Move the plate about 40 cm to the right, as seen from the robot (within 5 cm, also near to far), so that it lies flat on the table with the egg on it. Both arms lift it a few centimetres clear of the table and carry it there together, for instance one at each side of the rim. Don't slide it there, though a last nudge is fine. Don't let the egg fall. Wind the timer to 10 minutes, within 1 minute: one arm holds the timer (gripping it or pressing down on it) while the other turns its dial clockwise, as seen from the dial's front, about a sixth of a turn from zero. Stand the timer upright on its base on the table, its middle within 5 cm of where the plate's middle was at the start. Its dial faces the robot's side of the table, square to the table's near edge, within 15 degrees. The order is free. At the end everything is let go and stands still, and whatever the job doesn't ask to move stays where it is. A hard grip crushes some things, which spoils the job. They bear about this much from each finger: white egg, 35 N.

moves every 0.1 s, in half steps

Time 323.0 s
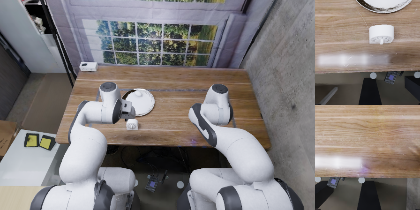C556 R570732378500600499600500498078e570644265 L446731380498600500600502494079e445645264

R489504511 L497504510
R478508522500498502500 L496508520500498496500
R448520556499496508460 L491522545501496492460
R417532586497496512460 L485534571499494488460
R380550625495494518469 L478554605495492482467
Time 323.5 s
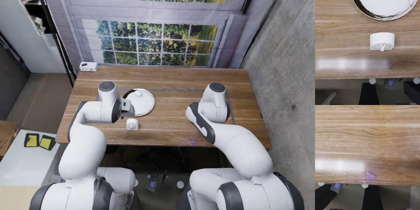C556 R563732384497600502600503500032e571643271 L445731384500600504600500496033e445644269

R358566654491492519490 L474568630494490477488
R342576675488492523509 L471580648492490473509
R337584686488492525500 L470586658490490471500
R337586690488492525500 L472588662492490471500
R339584690490490525500 L472586662492490471500
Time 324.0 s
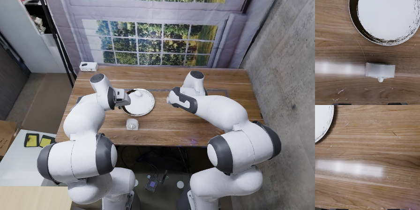C556 R536742412483599500598517505032e567640307 L439742407517599505598483505030e443639298

R341578687492488525500 L474582660494490473500
R344574683494486528500 L474578656496490474500
R357566666496488528500 L477572645498492476500
R370560651496488526500 L478566631498492476500
R394552624496490522500 L482556607498494478500
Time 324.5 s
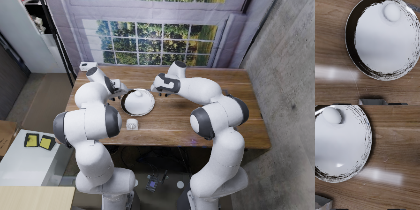C556 R510753441470595497595531511032e559652340 L435753431530595506594469513030e443644327

R410542603494490520500 L481548589498496480500
R434530573495492516500 L483534565499498484500
R452520553495492512500 L488526547499500488500
R470512530497494510500 L494516530499500490500
R481506515497494508500 L499512518499502492500
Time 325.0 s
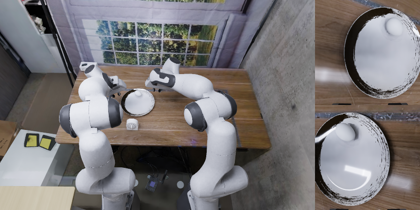C556 R501757453464593496592536513032e556662352 L433758441535593507592464515030e442649338

R486504505496496506500 L499510510499502492500
R490504501496496504500 L499510508498502494500
R490506501496496504500 L500512506500502494500
R492508501496496504500 L500512506500502494500
R492508501496496504500 L500512506500502494500
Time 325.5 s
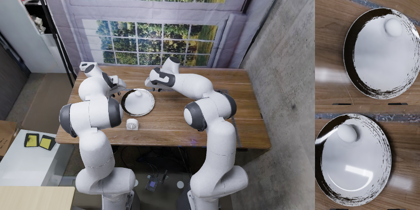C556 R500757453464593495592537513032e556662352 L433758441536593507592464515030e442649338

R492508501496496504500 L500512506500502494500
R492508501498496504500 L500512506500502494500
R492510501 L500512506500502494500
R492510501 L500512506
R492510501 L500510506
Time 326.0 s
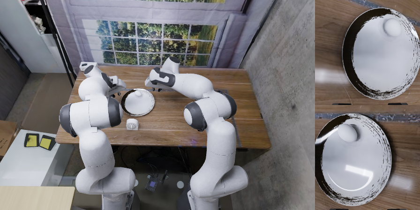C556 R500757453464593495592537513032e556662353 L433759441538592507591462515030e442650339

R492510501 L500506506
R492510501
R492508501
R494506502 L500496498
R496502502 L500496496
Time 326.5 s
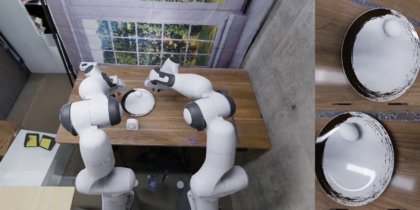C556 R499758453462592494591538515032e555663353 L433760442538592507591461514030e441651340

L500496496
L500496496
L500496496
L500498496
L500498496
L500498496
R502518504 L500514502
R501534512 L497532510
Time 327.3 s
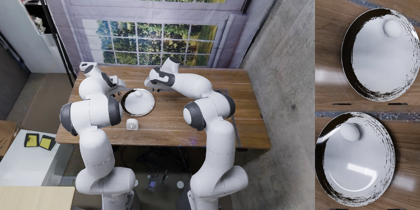C556 R499758453462592493591539515032e555665355 L433760442539592506591461514030e441651342

R500580530 L494578528
R498620550 L489620545
R497648564 L486650557
R497662572 L485664565
R493652564 L492654558
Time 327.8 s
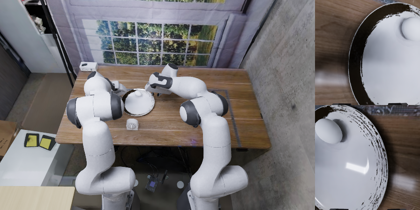C556 R499779459462592491591539514032e553676363 L432780448539592506591460515030e440661353

R492632554 L496634550
R489600539 L501602536
R486574527 L506574527
R487544519506502498500 L506544521
R487526515506502498500 L505524514
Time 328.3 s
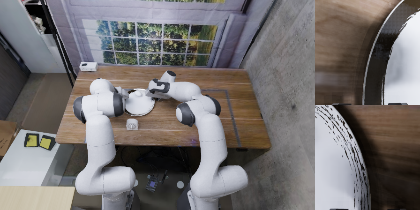C556 R497797462461592491591540513032e551691370 L433799452540592505590460515030e438674364

R491512513506502498500 L503510512
R495506514506502498500 L499504510
R497504512504502496500 L497502508
R499504512 L497502508
R499504510 L497502508
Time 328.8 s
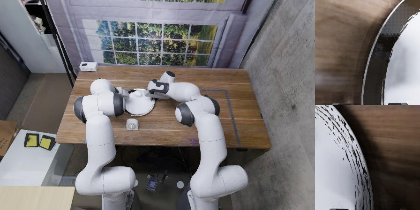C556 R496798463461592491591540514032e550692371 L433800453540592505590460515030e439674365

R499504510 L498502506
R501504510 L498502506
R501504510 L498502506
R501504510 L498502506
R501504508 L498502506
R501504508 L498502504
R504504506
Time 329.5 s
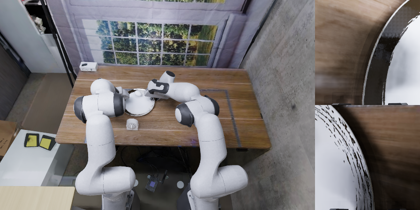C556 R496798463461592492591540514032e550693371 L433800453539592506591461514030e439675365

R504502506
R504502504
R504502504
R504502504
R504502504
R504502504
R504502504
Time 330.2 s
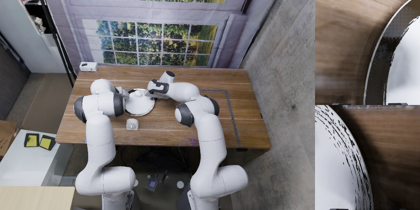C556 R496799464461592493591540514032e550693371 L433800454538592507591461514030e439675365

R504502502
hold
hold
hold
R500504500500500500495 L502502500498500500495
R500506500500500500495 L502506500498500500495
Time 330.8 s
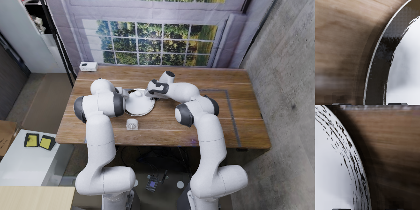C556 R496799464462592493591539514026e550693371 L433800453538592507591461514025e439675365

R498510500500500500493 L504508500498500500495
R496512500 L506512500
R494512500502500500495 L506514502500500500496
R492512499 L508514503
R492512499500500500495 L506516504500500500495
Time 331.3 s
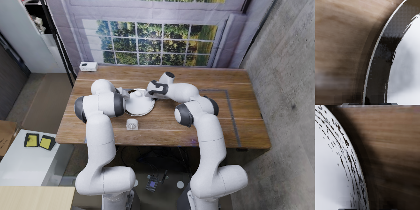C556 R496800464462592493591538514018e550694371 L434802453539592506591461515014e439675365

R492514499500500500495 L506516504
R492516499500500500493 L504512506500500500496
R496518498 L504510506
R496516498 L505506508500500500495
R494516496 L507506509500500500506
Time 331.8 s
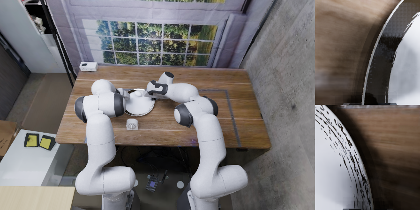C556 R495800464462592494591538514011e549694371 L434803453539592506591461514013e439676366

R492516495500500500495 L507506509
R492516495500500500495 L509506509
R492512495500500500495 L509500509
R492506495500498500506 L509494509
R492488495 L509478509
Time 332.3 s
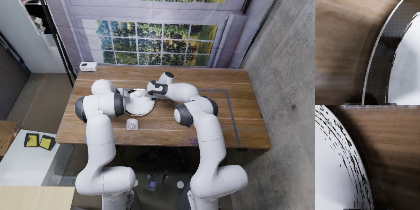C556 R495800464462592494591538513011e549694371 L434803453539592506591461514013e439676366

R492470495 L509460509
R498450496 L515440509
R503432492 L520422506
R525432488 L542422501
R546440481 L563430495
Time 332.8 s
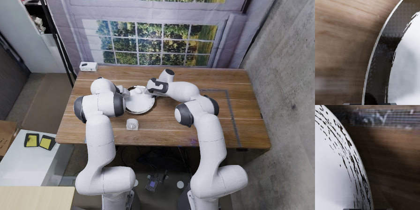C556 R496794467462592496591538514011e550691370 L436796456539592509591460513013e440673364

R578460474494498500500 L595448487494498502500
R603476470494498500500 L620466481492498503500
R633484466494496502500 L650476479492498503500
R653486465494494502500 L670480479494498504500
R671484465496494504500 L690480478494498504500
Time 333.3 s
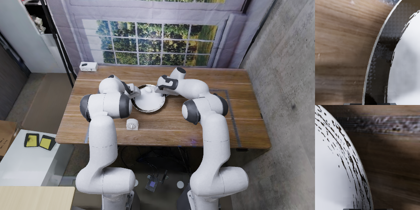C556 R519792468464593496592537512011e559686370 L458794456540591507591460513012e448671363

R683480464496494504500 L700480479496498504500
R687478464496494506500 L704478479
R685476464496494506500 L702480481498498504506
R679478465498494506500 L696484485
R673478467498496506500 L689486490
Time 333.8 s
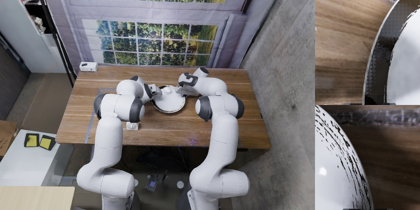C556 R557792467464593495592537513011e575682368 L496791453540591507590459514012e462672361

R659480472498496504500 L675492499
R646480475498496504500 L660500504
R624488479500496504500 L638512508498500506500
R606494484500496504500 L621520511498500506500
R583506488500494506500 L599530516500500506500
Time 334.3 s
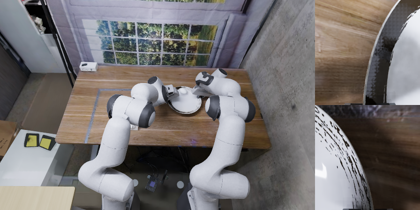C556 R585792464464593495593536511011e585681367 L525791451541591506590458515011e473676360

R567518491498494506500 L583538516499500508500
R545528493498492506500 L563542517501500508500
R530534496498492506500 L547544518501498508500
R512530497500492506500 L531540516502498506500
R500524496500492506500 L519532517502498506500
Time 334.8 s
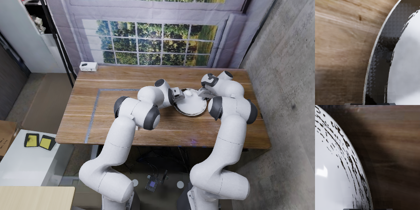C556 R595798463464593495593536511011e589686368 L534798451541591505590459514011e478683362

R494516496500492506500 L513524517502498506500
R492508495500492506500 L511516515502498506500
R492506495502492506500 L511512515502498506500
R492504495502492506500 L511510515502498506500
R492504495502492506500 L511508513
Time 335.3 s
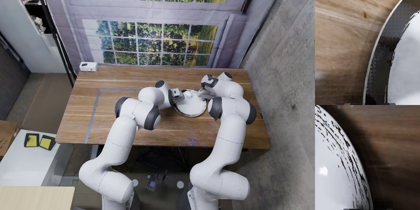C556 R595800464464593494592537511010e590688369 L534801452540591505590459514011e479686363

R492506495502492506500 L511510513
R492502495500492506514 L509504511502498506514
R494496494500492506500 L509498511
R498490494500492506500 L505492508
R504484496500494504491 L499484508502500506491
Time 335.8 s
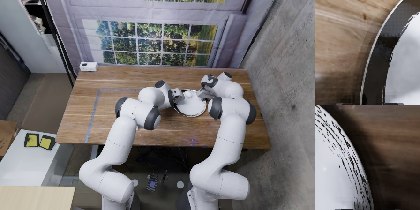C556 R595800464464593494592537511021e590688369 L534802452540591506590459515023e479686364

R508482495500494506495 L496484506502500506495
R512482495500494506500 L492482503
R509476493500494506506 L490472501500500504508
R511470493500494506500 L486464499
R515462491500494506500 L480454498500500504505
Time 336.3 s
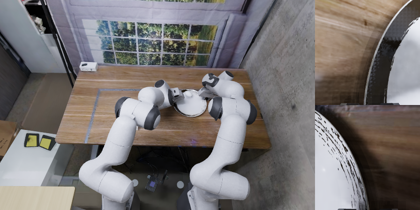C556 R597798465464593495593536511019e590688369 L533800454540591507590459515017e479685364

R519452489498494506500 L474446494500500506505
R517452487498492506506 L475450488498500506508
R513456487498492506506 L475456482496502506507
R507468485500494506505 L477466480496502506505
R503478484500494506500 L481476481496502506500
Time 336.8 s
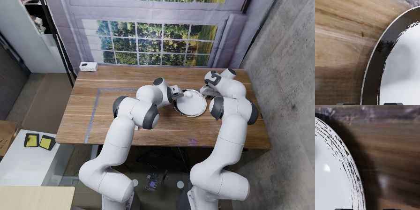C556 R599794466464593495592536512024e591687368 L532795455541591509590458515023e477682362

R499484482498494506500 L483482483495502508500
R499484482498494506500 L487484483496502506500
R499484482498494506500 L487484485496502506500
R499484482498494506500 L487484485496502506500
R499484484498494506500 L487484485496502506500
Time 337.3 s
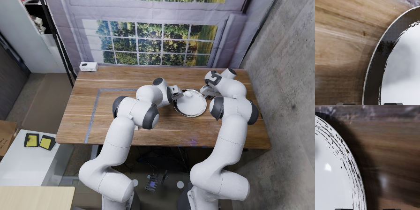C556 R599793466464593494592537512024e591686368 L531795454541591508590459515023e477682362

R499486486500494504500 L489484485496502506500
R499486488500494504500 L489484485496502506500
R499488488500494504500 L489484487496502506500
R499488488500494504500 L491484489496502506500
R499488488500494504500 L491486489496500506500
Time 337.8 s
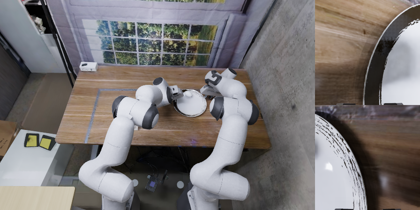C556 R599793465463593494592537512024e591686368 L531794454540591507590459514023e477681362

R499488488500494504500 L491488489496500506500
R499490490 L491488491
R499492492 L491488491
R496496494 L491488491
R494500494 L491488491
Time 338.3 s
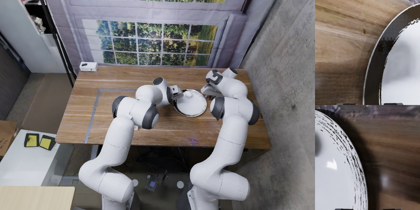C556 R600791465462592493591538514024e592686368 L531794453540591507590459514023e477681362

R494500494 L491488491
R494500494 L490490493
R494500496 L492492493
R494500496 L496496496
R494500496
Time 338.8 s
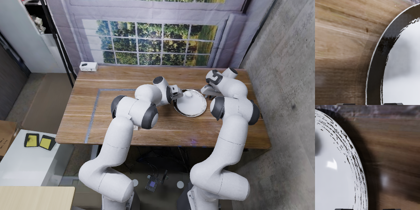C556 R600792465462592493591538514024e592685368 L530793453538592506591461515023e476679361

R494500496
R494500496
R496500496
R498500496
hold
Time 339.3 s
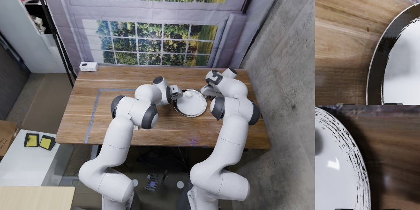C556 R599792464462592492591539514024e592685367 L530793452538592506591462515023e476679361

hold
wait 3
R500484502 L496488498
R500470502 L490472493
R490426497508496501512 L458436473502504506530
R481390491512492501512 L425404452499506512530
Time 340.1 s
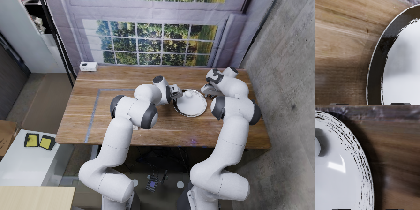C556 R599787465462592494591539516032e591681365 L528790452537593506592463514043e474675359

R446356468524480504507 L372388416498510520518
R416336445536470507500 L332384385498512526500
R366340414549458510500 L304406357498514532500
R330352389559452513500 L292432340498516532500
R306380365565448513500 L294462336498518532500
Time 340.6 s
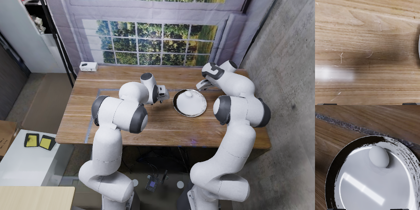C556 R582761459457590507582536544036e586661351 L500774437521598503597479508053e465656344

R297400352567446511500 L300484340498520532500
R312428357568448509500 L324498360500520526500
R331444369566448507500 L347506380502518522500
R366464396558456506500 L383508409505514514525
R392476420552462508500 L409510431505512508525
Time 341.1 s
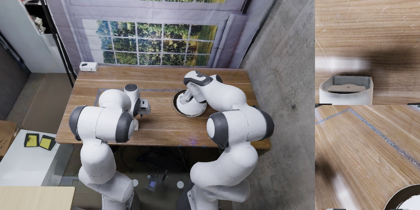C556 R541746433442578525553512584036e571643324 L464774410501600497600499500070e454644327

R427484452538476507500 L443504460506510502516
R450488476528484506500 L463500481506508500500
R472488496516494505500 L482496497506508498500
R483488509510500505500 L492492505506506498500
R489486513506504506500 L493492510506506498500
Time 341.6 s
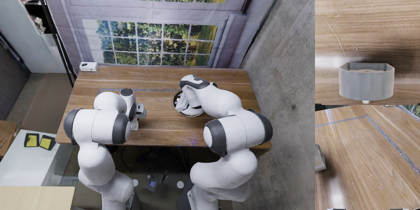C556 R534746426439574528542501591036e568641318 L458776405499600497600501498078e451643324

R491486515506504506500 L495492512506506498500
R491486515504504506500 L495492512506506498500
R491486515504506506500 L495492512506506498500
R491486515504506506500 L495492512506506498500
R491486515504506506500 L495492512506506498500
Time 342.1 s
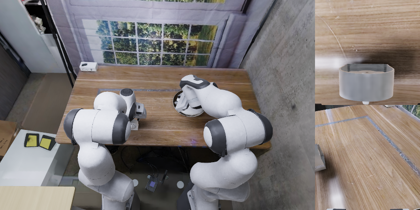C556 R534746426438574528542501591036e568641318 L458775405499600498600501497078e451643324

R491486513504506506500 L493492510504504498500
R491486513504506506500 L494494506
R491486513504506506500 L496496502
R491486513504506506500
R491486513504504506500
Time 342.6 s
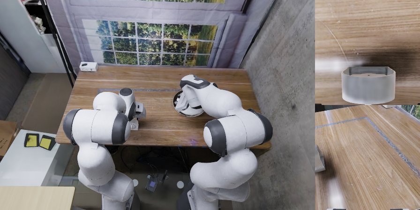C556 R534746426438573529543501590036e568641318 L458775406499600499600501496078e451643324

R491488513504504504500
R493490512
R495490512
R497492512
R497492512
R497492512
R497492510
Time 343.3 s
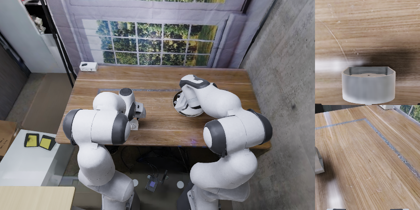C556 R533745427438573530544500590036e567641318 L458775406499600499600501496078e451643324

R497492510
R497492510
R499492510
R499494510
R499494510
R499496508
R499496508
R499496508
R499496508
R499496508
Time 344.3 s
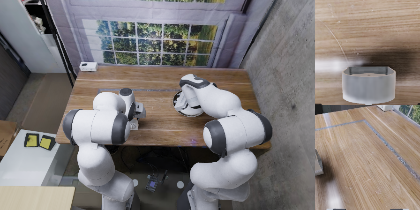C556 R533745427438572531544500590036e567641318 L457775406499600499600501496078e451643324

R500498506
R500500504
hold
hold
hold
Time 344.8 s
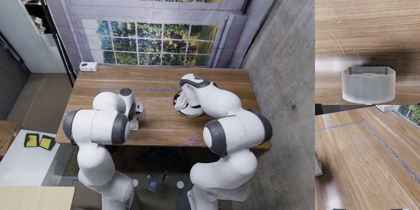C556 R533744428438572531545500590036e567641318 L457775406500600499600500496078e451643324

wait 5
L502506504
L504514506
L503534508
L503554510
L503572508
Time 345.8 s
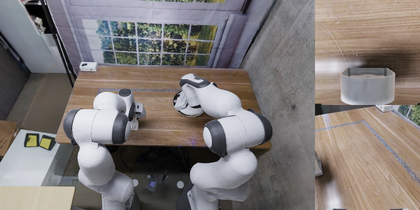C556 R533744428438572531545500590036e567641318 L458775406501600501600499496078e451643324

L503586510
L501586510
L501578510
L501562514
L503546516
